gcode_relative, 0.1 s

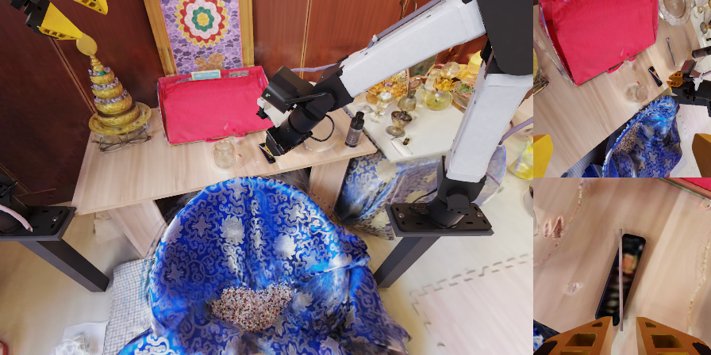R 196 -107 50, 39 33 -86, 65 -76 0, 14. L 221 249 337, 32 -55 -77, -22 -84 50, 90. Camera -315 -68 500, 67 -2 -75, -2 -100 1

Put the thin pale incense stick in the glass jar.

T1 G91 G1 X0.2 Y0.6 Z-2.4 A0.0 B0.0 C0.1 S12.9
T2 G91 G1 X0.0 Y0.0 Z0.0 A0.0 B0.0 C0.0 S91.0
